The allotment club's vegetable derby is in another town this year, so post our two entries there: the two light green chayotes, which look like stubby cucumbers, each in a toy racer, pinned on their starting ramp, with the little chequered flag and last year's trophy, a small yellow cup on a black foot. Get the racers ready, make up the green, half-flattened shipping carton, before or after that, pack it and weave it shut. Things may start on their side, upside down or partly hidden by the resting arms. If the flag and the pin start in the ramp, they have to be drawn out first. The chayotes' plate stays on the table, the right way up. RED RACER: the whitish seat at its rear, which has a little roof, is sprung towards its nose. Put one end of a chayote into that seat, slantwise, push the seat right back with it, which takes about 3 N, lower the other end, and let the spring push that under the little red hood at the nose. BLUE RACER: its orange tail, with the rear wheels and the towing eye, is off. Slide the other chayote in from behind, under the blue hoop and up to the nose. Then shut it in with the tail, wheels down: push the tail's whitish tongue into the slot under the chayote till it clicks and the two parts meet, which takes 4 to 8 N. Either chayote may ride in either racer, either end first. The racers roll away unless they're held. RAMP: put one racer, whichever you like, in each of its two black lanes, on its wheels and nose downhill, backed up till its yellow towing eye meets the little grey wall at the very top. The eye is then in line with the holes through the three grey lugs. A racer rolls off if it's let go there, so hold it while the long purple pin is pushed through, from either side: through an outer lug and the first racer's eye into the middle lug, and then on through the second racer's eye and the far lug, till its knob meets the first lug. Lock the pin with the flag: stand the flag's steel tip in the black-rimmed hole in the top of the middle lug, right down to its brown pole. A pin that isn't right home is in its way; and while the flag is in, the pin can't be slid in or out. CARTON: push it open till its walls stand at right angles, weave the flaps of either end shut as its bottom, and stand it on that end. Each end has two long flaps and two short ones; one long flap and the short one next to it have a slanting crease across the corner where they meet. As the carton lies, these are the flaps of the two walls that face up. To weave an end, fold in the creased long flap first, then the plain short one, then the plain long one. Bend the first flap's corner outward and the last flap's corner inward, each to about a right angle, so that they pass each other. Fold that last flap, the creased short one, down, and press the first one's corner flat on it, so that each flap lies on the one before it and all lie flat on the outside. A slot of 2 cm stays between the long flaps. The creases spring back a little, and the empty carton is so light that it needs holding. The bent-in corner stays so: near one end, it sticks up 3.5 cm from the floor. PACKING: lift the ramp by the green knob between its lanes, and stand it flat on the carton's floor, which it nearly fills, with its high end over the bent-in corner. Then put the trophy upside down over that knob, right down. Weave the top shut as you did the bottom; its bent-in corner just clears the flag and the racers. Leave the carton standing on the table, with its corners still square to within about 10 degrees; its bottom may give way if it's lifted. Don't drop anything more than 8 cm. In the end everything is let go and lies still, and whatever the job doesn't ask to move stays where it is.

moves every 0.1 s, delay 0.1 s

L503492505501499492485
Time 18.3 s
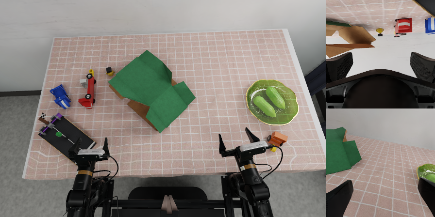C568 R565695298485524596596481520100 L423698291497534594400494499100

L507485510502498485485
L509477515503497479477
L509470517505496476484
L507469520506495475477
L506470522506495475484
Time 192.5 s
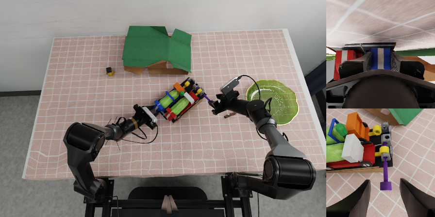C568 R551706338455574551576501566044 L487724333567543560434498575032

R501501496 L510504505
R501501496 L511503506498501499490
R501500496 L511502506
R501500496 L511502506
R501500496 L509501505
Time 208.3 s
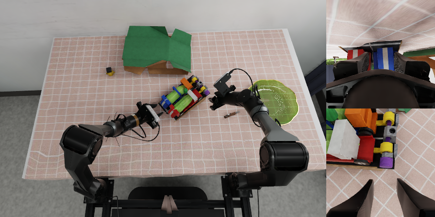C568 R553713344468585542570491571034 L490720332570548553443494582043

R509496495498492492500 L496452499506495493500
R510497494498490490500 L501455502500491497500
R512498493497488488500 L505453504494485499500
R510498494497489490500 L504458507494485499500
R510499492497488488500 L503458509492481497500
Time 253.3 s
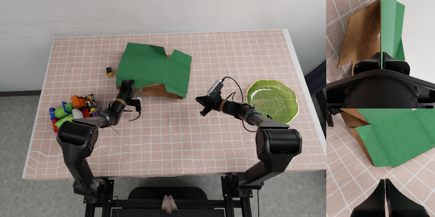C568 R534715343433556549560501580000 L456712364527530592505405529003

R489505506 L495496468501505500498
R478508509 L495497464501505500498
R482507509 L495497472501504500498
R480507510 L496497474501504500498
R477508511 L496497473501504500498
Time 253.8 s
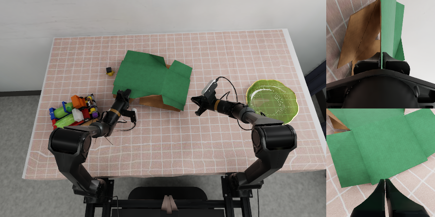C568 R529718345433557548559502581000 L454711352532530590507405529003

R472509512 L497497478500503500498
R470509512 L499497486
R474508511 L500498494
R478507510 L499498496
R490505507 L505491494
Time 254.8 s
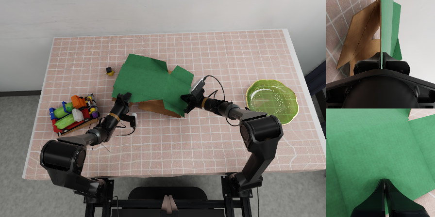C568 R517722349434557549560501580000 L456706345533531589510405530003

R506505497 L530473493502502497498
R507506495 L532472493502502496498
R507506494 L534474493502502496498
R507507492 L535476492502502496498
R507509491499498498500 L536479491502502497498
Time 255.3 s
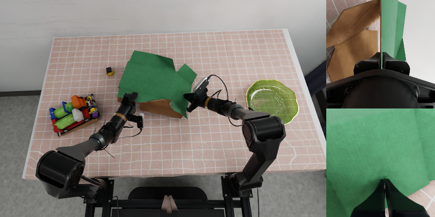C568 R521721351434555552562500578000 L465699342533532589510405530003

R506510490499497497500 L537481491502502498498
R502510490499496497500 L528486493502502498498
R499510489499496497500 L527489493501503499498
R497510488499495497500 L527491492501503499498
R497510488499495497500 L528491492501503499498
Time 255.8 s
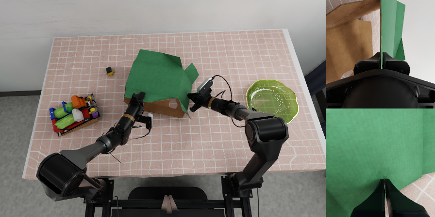C568 R525721351436555553564500577000 L474695340532530590508405529003

R495509488499494497500 L523493493501504499498
R493508488499494498500 L521495494500504499498
R492507489499494498500 L520497494500504499498
R492506490499495498500 L520498494500503500498
R492506491499495499500 L518499494
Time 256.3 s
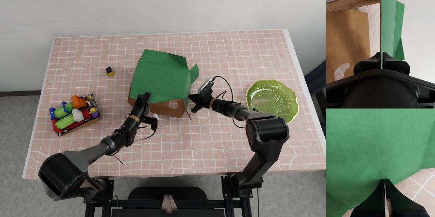C568 R526722350436556552563500577000 L480693339533529590507404528003

R492505491499496499500 L517500494
R492505492500496499500 L517500495
R493504492500496499500 L515500495500503500498
R492504493500496499500 L512501496500503500498
R492503494500496499500 L509501497
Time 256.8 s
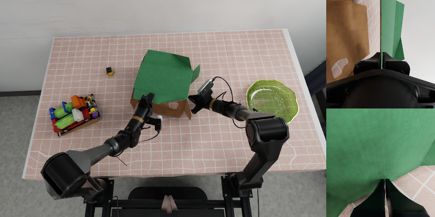C568 R527723349436557552563500578000 L483693338533528590507404527003

R492502494500496499500 L508501497
R492503494500496499500 L508501497
R492503494500496500500 L508501497
R492502494500496500500 L508501497
R492502494500496500500 L508501497
R492502494500496500500 L507501497
R492502494500496500500 L507501497
R492502494500496500500 L506501497
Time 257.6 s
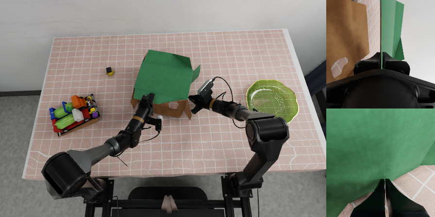C568 R527723349436557551563500578000 L484693338533528590507404527003

R492502495500496500500 L506501497
R494500496501497500500 L506501497
R496499498 L505501498
R497498499 L505501498
R497498499 L505501498
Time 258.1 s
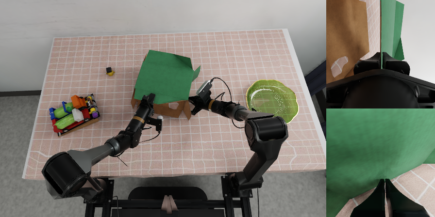C568 R525724348435558550561500579000 L484693337533528590507404527003

R497498499 L505501498
R497498499 L505501498
R498498499 L504501498
R499498500 L504501498
R499498501 L503501498
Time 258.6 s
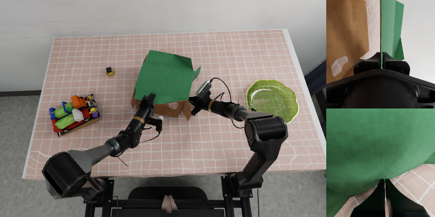C568 R525724347435558549560500580000 L485693337534528590507404527003

R499498501 L502501499
R500498501 L502501499
R500498502 L502501499
R500498502 L502501499
R500498502 L502500499
R500498502 L502501499
R500498502 L502501499
R500498502 L502501499
R500498502 L502500499
R516488498 L502501499
R532479494 L502501499
R539470490504498498500 L502501499
R540469488508497494500
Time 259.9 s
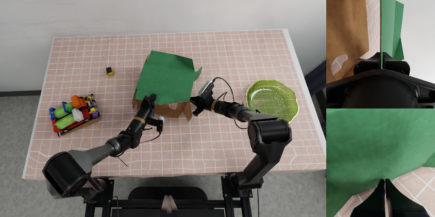C568 R528720345432556548558499582000 L486693337535528589507404527003

R530474486513494491500 L497500501
R520478486516493490500 L497500501
R514481486518493489515 L497500501
R513483487518493488515 L497500501
R513485486518493488526 L497500501
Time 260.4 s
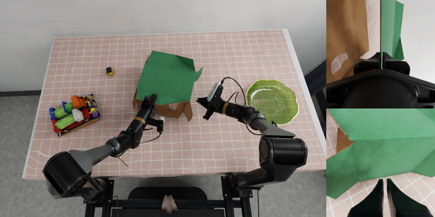C568 R534709338431553550546478586009 L486693337535528589507404527003

R513487486518493488516 L497500501
R512489484519492487522 L497500501
R511490483519492487515 L497500501
R511493482518492487523 L497501500
R511495481517493487516 L498501500
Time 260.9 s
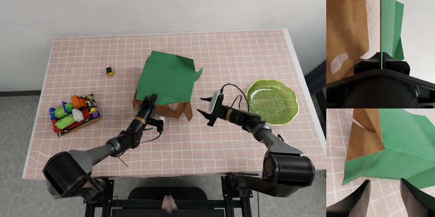C568 R535703330431550552527451583048 L486693337536528589507404527003

R511498480517493486507
R510500479517492486500
R510502480516493486500
R509504483514494488500
R509504486512496490500
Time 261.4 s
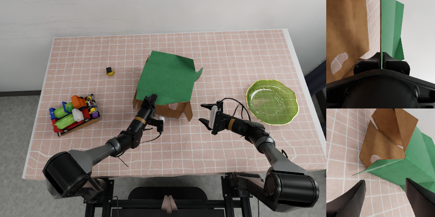C568 R535701321430548553505430571059 L486693337536528589508404527003

R509504493507499493500
R509503496506500494500
R509504496505500494500
R509504495505500494500
R508505495505500494500
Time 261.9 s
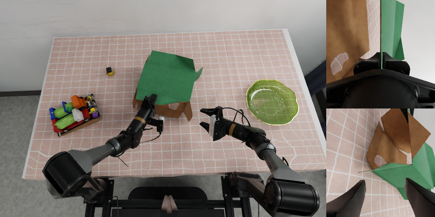C568 R535702316430548553495423563059 L486693337536528589508404528003

R508505495505500494500
R508505495505500494500
R509504498504501495500
R509503500502502496500
R508503503500504497500
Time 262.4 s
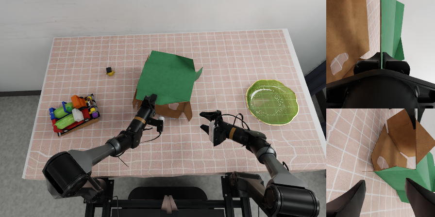C568 R535702313430548552487419557059 L486693337535528589508404528003

R508503503500504498500
R508503504499504498500
R508503504499504498500
R508503504499504498500
R508503504500505498500
R508502504500505499500
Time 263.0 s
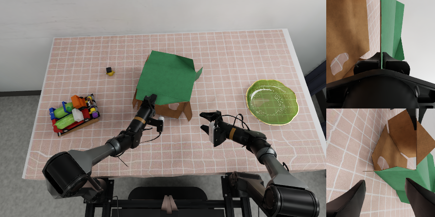C568 R535702312429548552486419557059 L486693337535528589508404528003

R508503504499505498500
R508502505499505498500
R508502505500505498500
R509503505500505498500
R509503505500505498500
R509503505500505498500
R508503505499504498500
R508503505499504498500
R508503505500505498500
R508502505500505498500
R508502505500504498500
R509503505499505498500
R508503505499505498500
R508503505499504498500
R509503505499505498500
R509503506499505498500
R508503505499505498500
R507504506495508499500
R507505507490511499500
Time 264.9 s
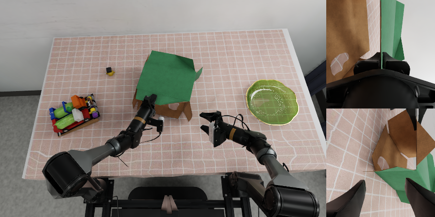C568 R535702312429548552487419557059 L486693337535528589508404528003

R504509511488514499494
R500511517489514499494
R498513521494512498500
R497514524496510499500
R502510520499509498500
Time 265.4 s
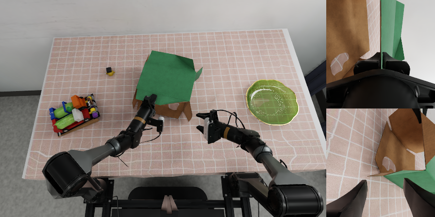C568 R531706314433554551493427568054 L486693337535528589508404528003

R506506515500507497500
R507503510504502494500
R506503508508499491500
R504502507511496489500
R504502506512495488500
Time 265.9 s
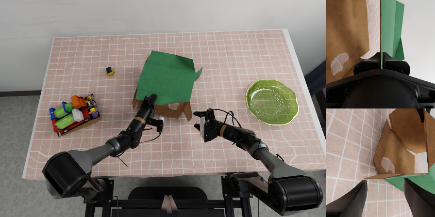C568 R529707316433554552489424564054 L486693337535528589508404528003

R503503507511496488500
R502503508511496489500
R502503509511497489500
R501503509510497490500
R498506511509498490506
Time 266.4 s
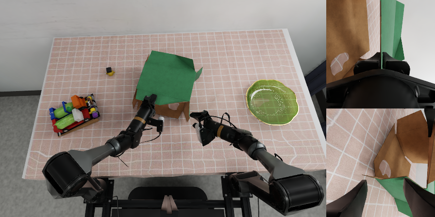C568 R526707315433554552472418549054 L486693337535528589508404528003

R496507513508499491506
R496509515505501493500
R498509515502503496500
R500509515499505498500
R502508513498506499500
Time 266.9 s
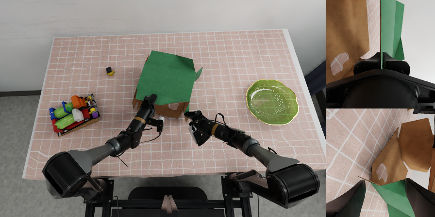C568 R522709317434554552463416540059 L486693337535528589508404528003

R502507513496507500500
R503507513495508501500
R503508513494509502500
R503508513492510503500
R504506511494508502500
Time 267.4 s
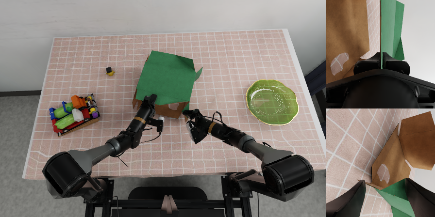C568 R520712319435554553468417546059 L486693337535528589508404528003

R505504509496506501500
R506503508497505500500 L500499500500500500538
R507502507498505500500 L500499500500500500538
R507502507498505499500 L500500500499500500527
R507502507498505499500 L500500500499500499507
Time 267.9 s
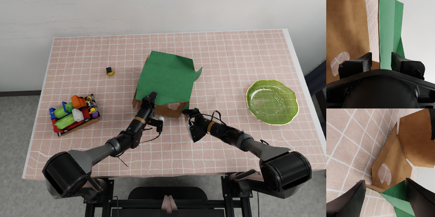C568 R519712320435554553471418549059 L486693337535528589509404527036

R507503506498504499500
R507503507498504499500
R507502507498504499500
R516494498498504499500
R526486491498504499500
R532483486499504498500
R529478493502505498500 L499498494
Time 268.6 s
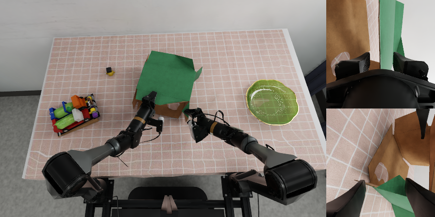C568 R522708318433552553473417548060 L486693337535529589509404528039

R524472504505506499500 L497496489
R520465512508508500500 L495495485
R517463524508510501500 L494496483
R515464533508513502500 L494497482
R515466539507515502500 L494497482
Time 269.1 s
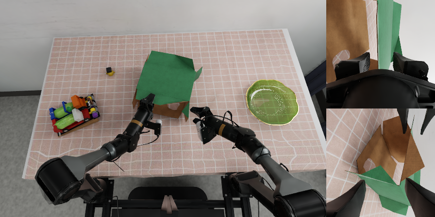C568 R526695318433546559475412541060 L484691332536528589508404527039

R515475533505514501500 L496498486
R515474534504515502484 L496496484498498497500
R515473536503516503484 L495495480496497493500
R515470541503517505492 L494494477495497490500
R515478534501515504500 L495496482496497492500
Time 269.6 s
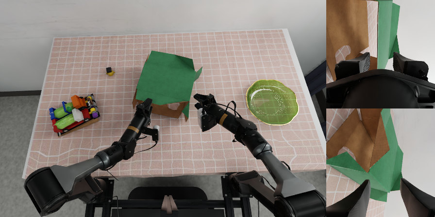C568 R528683330440538570483408535044 L481688325536528589503404529039

R516479534500515504485 L500497488495497492500
R516478536500516504485 L505496493494496490500
R517473540500517506493 L507495495493496489500
R516479533499515505500 L508493497495497490500
R516480533498516506485 L509491498495497489491
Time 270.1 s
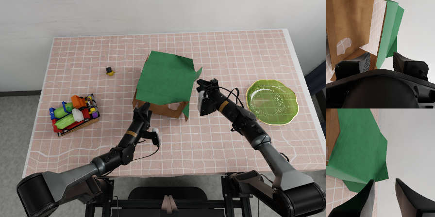C568 R530672342448531579495406533030 L481687321534531589489407536039

R516479535497518507485 L511490498494496487491
R518475540496520508493 L512490497493496485495
R517475542494521510485 L513490497492495483489
R515477542492521511485 L515489497491494482489
R513485533492518510500 L513491497493495485494
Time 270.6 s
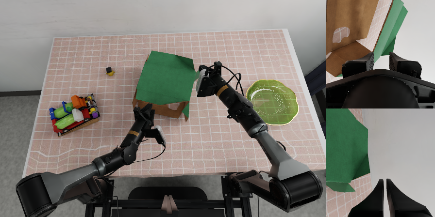C568 R532662356460528587511407535002 L484684320534532588471414543024

R511488532490518512500 L513492497492495484489
R508489533487518514500 L515493497491495482489
R502491533484518516500 L517494497490494479485
R497495529482517516500 L518496496489493478489
R489502522479514516500 L519500496489493478500
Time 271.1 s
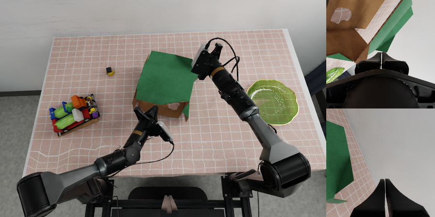C568 R530656369472532590536416541000 L489681318535534587448430549000

R484507517478512515500 L518501496489493478500
R477514510476508515500 L517502497489493479500
R473518506475506514500 L516502497489492479500
R470523501475503512500 L516503498490492480500
R470525497476501510500 L515505498490492480500
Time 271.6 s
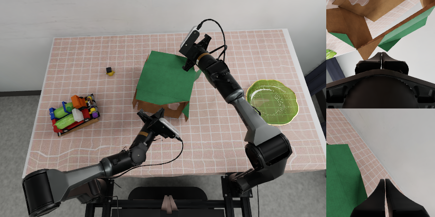C568 R518659375471550582556440556000 L495682316538538585426457552000

R478521495481500507500 L512504499493494485500
R481524494483500505500 L511504499493495486500
R482528493483499503500 L511504499494495487500
R481531493482499502500 L512504499494495487500
R488538494483500500500 L513504498494495487500
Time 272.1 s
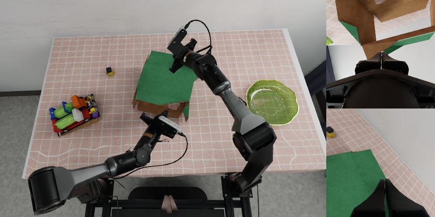C568 R505669374464564568560460569000 L499684315539540583415481549000

R496542495486500498500 L513504499494495487500
R501544497487501496500 L513503499494495486500
R505531498490501497500 L510502500497496490500
R507531498493501497500 L508500500499498495500
R508532498495501498500 L505498501
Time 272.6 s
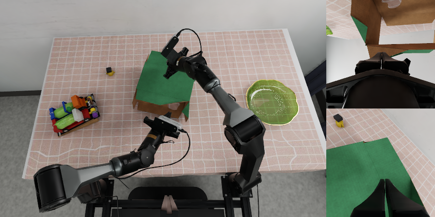C568 R500684373463573557559470576000 L502687314540541582410500544000

R508524499496502498500 L504497502
R507518500497502499500 L504498502
R507514500498502499500 L504498501
R508514501 L504498501
R508515501 L504498501
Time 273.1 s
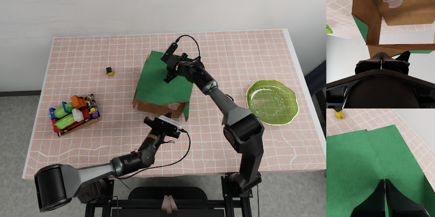C568 R501692372464575555558471576000 L502687314540541582410501544000

R508516501498502499500 L504498501
R508516500497502499500 L504498501
R508515499497502499500 L504498501
R509514498496502498500 L503499501
R510514497495502498500 L501499501
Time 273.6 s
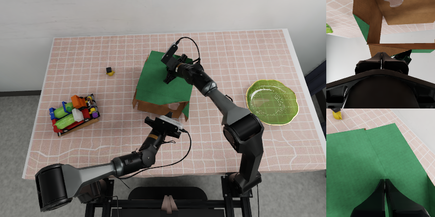C568 R500694374463573558559470575000 L503686314541540582410501544000

R507514497494502497500
R504514498494501497500
R502514498494501497500
R501514498494502497500
R500514498494502497500
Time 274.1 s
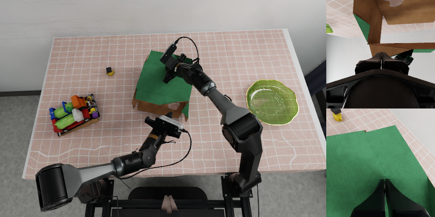C568 R499694374463572558559470575000 L503686314540540582410501544000

R500514498494502497500
R504514497494502497500
R507515497494502497500
R509515496493502496500
R509515496493502496500
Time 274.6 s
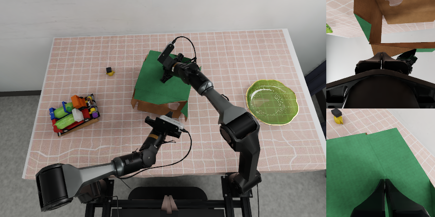C568 R496694375462572558559470575000 L503686314540540582410500544000

R509515496494502497500
R509515496494502497500
R509515496494502497500
R509515496494502497500
R509515496494502497500
R509515496494502497500
R509514496494501497500
R508513496495501497500
